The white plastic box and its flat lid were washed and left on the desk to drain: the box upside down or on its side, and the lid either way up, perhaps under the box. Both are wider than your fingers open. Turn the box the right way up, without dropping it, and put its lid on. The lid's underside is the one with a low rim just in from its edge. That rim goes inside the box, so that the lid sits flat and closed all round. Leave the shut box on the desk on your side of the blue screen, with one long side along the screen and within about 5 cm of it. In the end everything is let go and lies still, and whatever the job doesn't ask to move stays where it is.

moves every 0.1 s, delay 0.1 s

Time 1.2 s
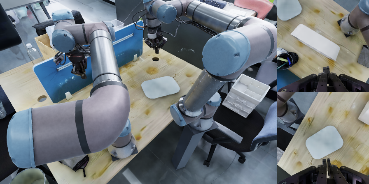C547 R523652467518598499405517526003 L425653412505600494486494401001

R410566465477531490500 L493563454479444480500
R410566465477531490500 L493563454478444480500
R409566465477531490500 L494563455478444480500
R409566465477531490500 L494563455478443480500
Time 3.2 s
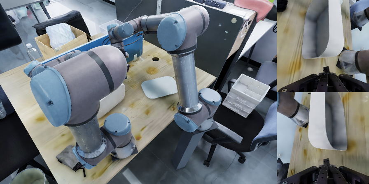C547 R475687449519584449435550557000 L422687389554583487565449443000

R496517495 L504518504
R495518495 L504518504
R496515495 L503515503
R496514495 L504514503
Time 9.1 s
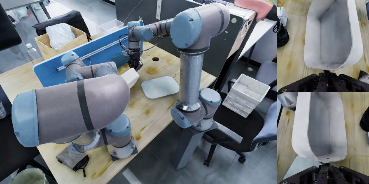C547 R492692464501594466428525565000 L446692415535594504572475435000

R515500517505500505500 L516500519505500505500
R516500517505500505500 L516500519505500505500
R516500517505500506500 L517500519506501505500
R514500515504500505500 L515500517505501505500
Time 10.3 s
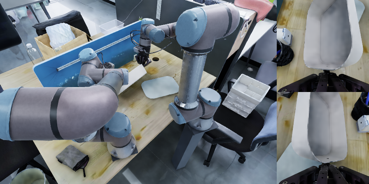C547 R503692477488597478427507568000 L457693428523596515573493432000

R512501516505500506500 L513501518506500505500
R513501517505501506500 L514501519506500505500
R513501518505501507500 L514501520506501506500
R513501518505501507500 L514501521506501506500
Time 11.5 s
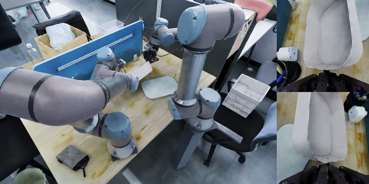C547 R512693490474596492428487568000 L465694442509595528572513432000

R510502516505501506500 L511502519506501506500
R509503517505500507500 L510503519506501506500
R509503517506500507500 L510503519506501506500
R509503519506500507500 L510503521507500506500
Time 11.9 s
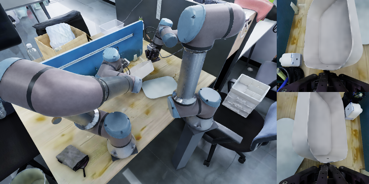C547 R515693495469595497429479568000 L468694446504594533571521432000

R509504519506500508500 L510503522507500507500
R509505520506501508500 L510503522507500507500
R509505520507501508500 L510504523508500507500
R507504515505501506500 L508503518506500505500
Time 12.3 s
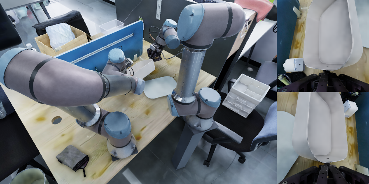C547 R518694500463593502431471566000 L470695452499592538569529434000

R507505516505500506500 L508503518506501505500
R506505516506500507500 L507503518506501506500
R506506518506500508500 L507504520507501507500
R506506520507500508500 L508504522508501507500
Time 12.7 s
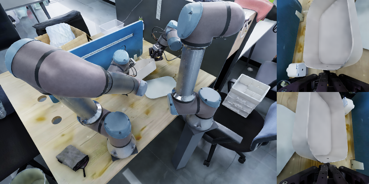C547 R520695504459591507433464565000 L472696456494590543567535435000

R507506520507501508500 L508505523508500508500
R506506520507501508500 L507505522508500507500
R506506520507501508500 L506505522508500508500
R505507520507501509500 L505505523508500508500
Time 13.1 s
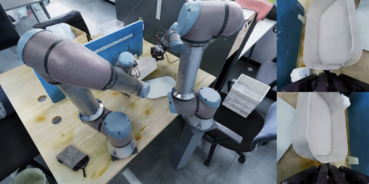C547 R521696509453587513436456563000 L474697461489587549564544437000

R504507520507500509500 L505506523508501508500
R504508521508500509500 L505506523508501508500
R503508521508500509500 L504506524509501508500
R502507518507500508500 L504505521508501507500
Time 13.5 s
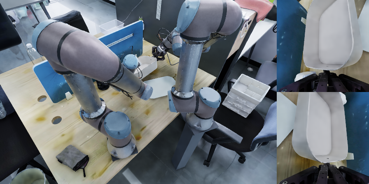C547 R523698514447583518439448560000 L475698467483582554561552440000

R501508518507501508500 L503506521508500507500
R501509518507501509500 L502507520508500507500
R500510519507501509500 L501508521508500508500
R500511520507500509500 L501509522508501508500
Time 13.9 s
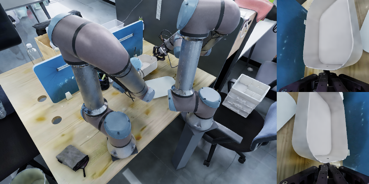C547 R523699519442578524443440556000 L475700472478577560557560443000

R500511520507500509500 L500509522508501509500
R499509516506500507500 L500507518507501507500
R499510515506500507500 L500507517507501506500
R498510513506500507500 L500507516506500506500
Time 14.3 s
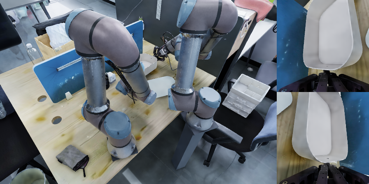C547 R524702524437572529448433553000 L475702477473572565552567447000

R498510513506501507500 L500508516506500506500
R498510512505501506500 L500508516506500506500
R498509512505501506500 L500507515505500505500
R498509510504500506500 L500507514505501505500
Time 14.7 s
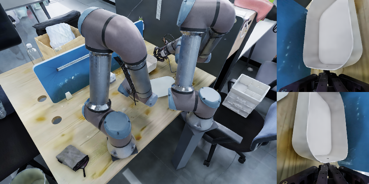C547 R523704528433567533451428549000 L475704481470567568548572450000

R498508509504500505500 L500506512505501504500
R497507509503500505500 L500505511504501504500
R498505506502500504500 L500504508503500502500
R497505505502500503500 L500504507503500502500
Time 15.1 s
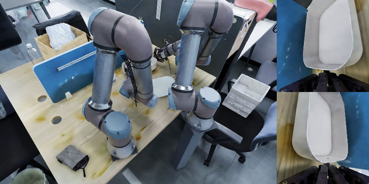C547 R523706530431563535454424547000 L474705483467563570545576453000

R498506504501500503500 L500504506
R498506503 L500505505
R498506503501500502500 L500505505502500501500
R498506503 L500505504
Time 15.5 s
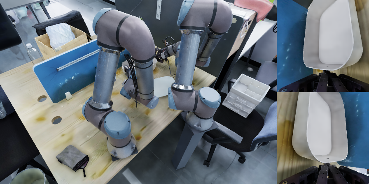C547 R523707531430561536456423546000 L474707485466561572544577454000

R497506502501500502500 L500505504502500501500
R497505502 L500504503
R498505502 L500504503
R498505502501500502500 L500503503501501501500
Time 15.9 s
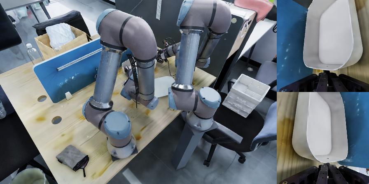C547 R523708532429560537457422545000 L474708486466560572543578455000

R498504502 L500503503
R498504501 L500503503
R498504501 L500503503501500501500
R498504501500500502500 L500503503
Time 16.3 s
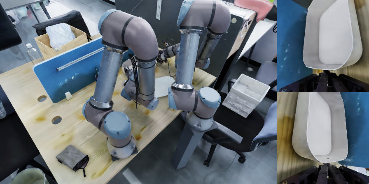C547 R523709533429559538457421544000 L474709486466559573542579455000

R498504501 L500503503
R498504501501500502500 L500503502502500501500
R498504501 L500503502
R498504501 L500503502
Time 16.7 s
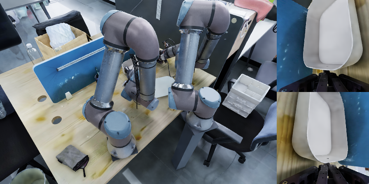C547 R523710533428558538458420544000 L474709487465559573541580456000

R498504501 L500503502
R499503501 L500502502
R499502500
hold
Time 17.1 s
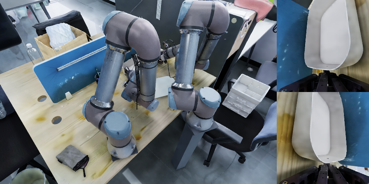C547 R522711533428558539459420543000 L474710487465558574541580457000

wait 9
R505498502 L498497494
R511494504 L495493488
R520485499498501501500 L500484478500498498500
R529474495497503501500 L504475470499497497500
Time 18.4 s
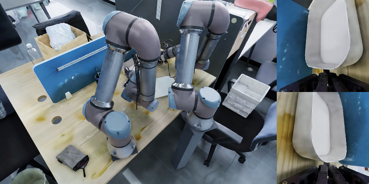C547 R523711534428558538459420543000 L473710486465558574541580457000

R533471486494508501540 L512472465496493493540
R534471478491513501540 L518472463494489489540
R534474469486520501540 L525477462491483484540
R534478463482525501540 L530481462489478479540
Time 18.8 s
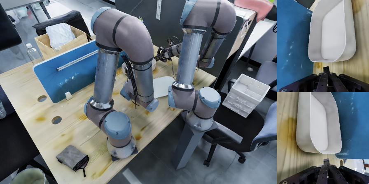C547 R531704531430559540462422549005 L476704479464561571547577457007

R531486456477532501540 L535490464486472474540
R529493452473538501540 L539496466484468470540
R527500449470543501540 L542503468482464466540
R525505447468546501540 L545507470480461464540
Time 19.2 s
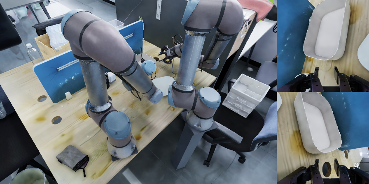C547 R538700521440566545477432570043 L484701471465576556570560461046

R524507445467548501540 L546509471479459462536
R523509444467548501530 L547510472479459461520
R523510443466549501516 L548511473479458461509
R523510443466549501508 L549511473479458461507
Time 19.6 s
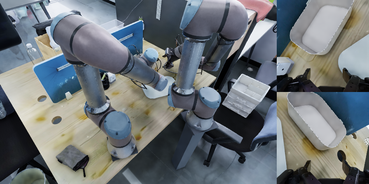C547 R544701509457579545509454589081 L495704463478592532594529481083

R523510442466549501505 L550512474478458461500
R523510442466549501500 L550512474478459461500
R523509441466549501500 L538508481483469470500
R522509441466549501500 L526505488489479479500
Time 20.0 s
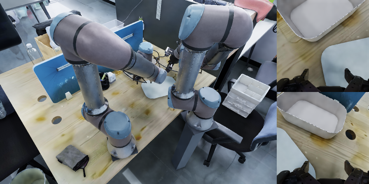C547 R550704495473590534546481587088 L507707457502599511599497513087

R522509441465549501500 L515502494494488488500
R522508442465549500500 L507501497497494494500
R521508442465549500500 L503501499498497497500
R521507442465549500500
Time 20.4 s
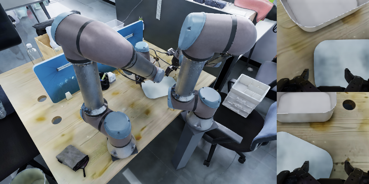C547 R555706481483597516577504564088 L512707455514599505595485526087

R516505456474538500500
R511503470482526500500
R506501483490515500500
R503500492495507500500
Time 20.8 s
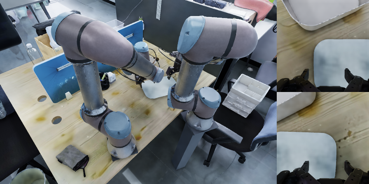C547 R559708470485599498593515533088 L513708454516599504595484528087

R501500497498503500500
hold
hold
hold
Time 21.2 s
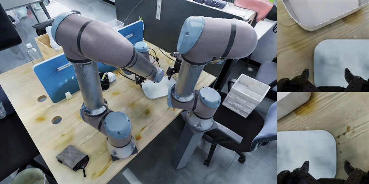C547 R560708468485599495595516528088 L512708455515599504595484528087

hold
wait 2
R499505500 L501505500
R497509500 L502509500500499500500
R496513500 L502513501
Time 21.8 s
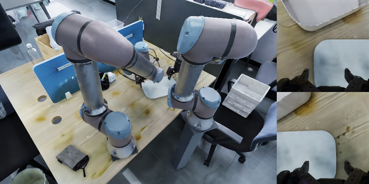C547 R560708468485599496595516528088 L513708455515599504595484527087

R495516499 L502516500
R495516499500499500500 L502517500500498501500
R495515499 L502516500
R495514499 L502515500
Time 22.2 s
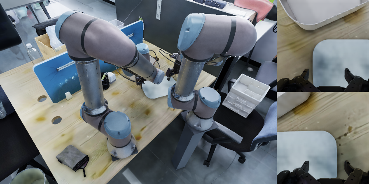C547 R559711469485599496595516528088 L513711455515599505595484528087

R495513499 L501514500
R496510499 L501511500
R496509499 L500510500
R497508499499499500500 L500509499
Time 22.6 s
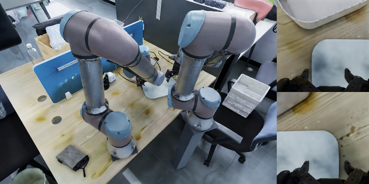C547 R558714469485599496594515529088 L514714455515599505595485529087

R497508499 L500509499
R497508498 L501509499
R497507498 L501509499
R497507498 L501508500500499500500
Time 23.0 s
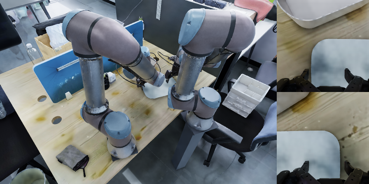C547 R557716469485599495594516530088 L514716456515599505594485529087

R498506498 L500508500
R498506499 L500507500
R498505499 L500506499
R498505499 L500506499
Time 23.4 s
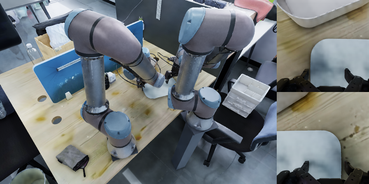C547 R557717469485599495594516530088 L515717456515599505594484529087

R498505498 L500506499
R498505498 L500506499
R498505498 L500505499
R498504498 L500505499
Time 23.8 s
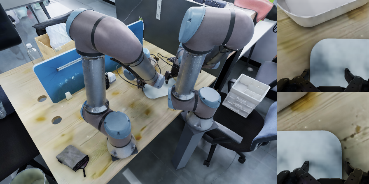C547 R556718469485599495594516530088 L515718456515599505594484529087

R498504498 L500505500
R498504498 L501505500
R498504498 L501505500
R498504498 L501505500
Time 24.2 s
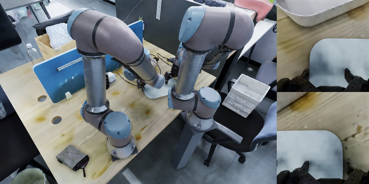C547 R556719469485599495594516530088 L515719456515599505594484529087

R498504498 L500504500
R499503498 L500503500
R499502498 L500502499
R499501498
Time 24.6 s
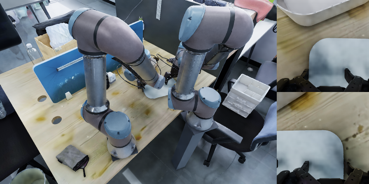C547 R556720469485599495594516530088 L515720456515599505594485529087

R499501498
hold
hold
hold
hold
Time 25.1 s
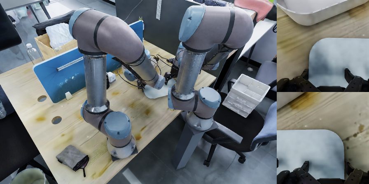C547 R556720468485599495594516530088 L516720456515599505594485530087

hold
hold
hold
L501500501
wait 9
L501500500
hold
hold
hold
hold
hold
hold
L501500501
hold
hold
hold
hold
hold
hold
hold
R498500500 L503500500
L503500500
L503500500
L502500500
L502499500
R499500499
hold
hold
hold
hold
hold
hold
hold
hold
R499497499 L502495500
R499493499500499501500 L501492500
R498478502500496500500 L502477499500497499500
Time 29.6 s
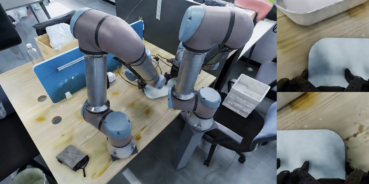C547 R556720468485599495594515530088 L516720456514599505594485530088

R498464504499494500500 L502463498499494499500
R494455510499492500500 L500454500499492498500
R491451514499490499500 L498450502499490498500
R485451523498488499500 L493450508498488498500
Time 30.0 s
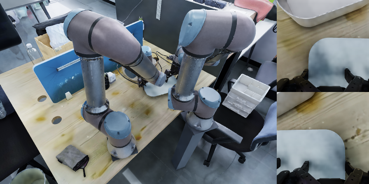C547 R555713470486599494593516533088 L516714456514599505593485534088

R480453530498486499500 L488451513498486498500
R479463530498488499500 L487461515498488498500
R480473527498489499500 L487471515499490498500
R482482524498491499500 L489480515499492499500
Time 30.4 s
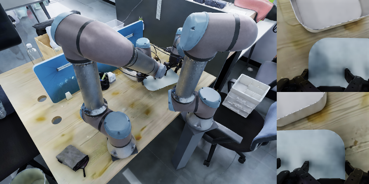C547 R551702476487599491589515542088 L514703458515599504589485543088

R484487521499493499500 L490485514499493499500
R485490520499494500500 L490488513499494499500
R485492519499494500500 L490490513499494499500
R488494516499495500500 L492492511500495499500
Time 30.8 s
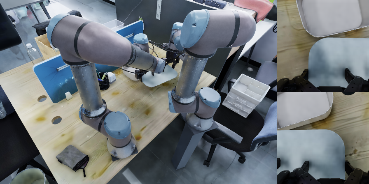C547 R547698481489599490586515548088 L511699461515599504586485549088

R487496516499495500500 L492495512500495499500
R487498517499495500500 L491496512500495499500
R486499518499495499500 L491498513500495499500
R486499518499495499500 L490498514499495499500
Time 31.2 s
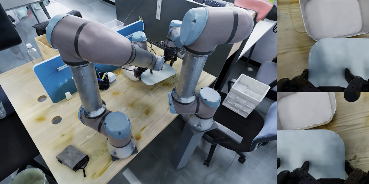C547 R545697486489599488584515551088 L509697464516599505584484552088

R485500519499496499500 L490499515499495499500
R485500519499496499500 L489499515499496499500
R485500519499496500500 L489499515499496499500
R486500518499496500500 L490499514499496499500
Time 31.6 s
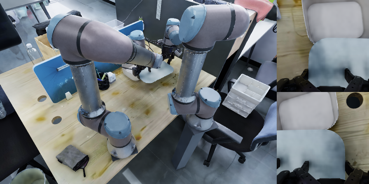C547 R541696490490599487583515554088 L507697468516599505582484556088

R486501518499496500500 L490499514500496500500
R486501518499495500500 L490500514500496500500
R485501519499495500500 L490500515500496500500
R485501519499495500500 L489500515499495499500
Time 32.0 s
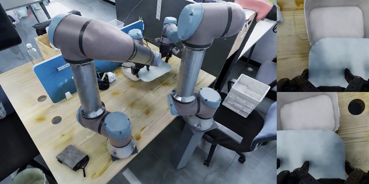C547 R538696495491599486581515557088 L504697471516599505580484558088

R484501519499495499500 L489500516499495499500
R484502519499495499500 L489500516499495499500
R484502519499496499500 L489500516499495499500
R485502519499496499500 L490500515500496499500
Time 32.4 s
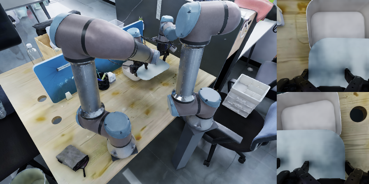C547 R534697500492599486578515560088 L502697475516599505577484562088

R488502515499497500500 L492500512500497499500
R488501514499497500500 L492500511500497500500
R489501513499497500500 L493500511500497500500
R489501513499496500500 L493500511500497500500
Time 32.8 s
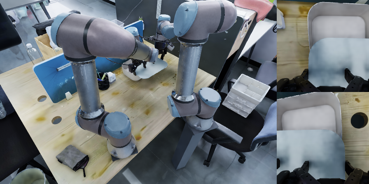C547 R531697504493599485577515562088 L500698478517599505575484564088

R489501512499496500500 L493500511499497500500
R490501512499497500500 L493500510499497499500
R490501511 L493500510
R491501510500498500500 L494500509500497499500
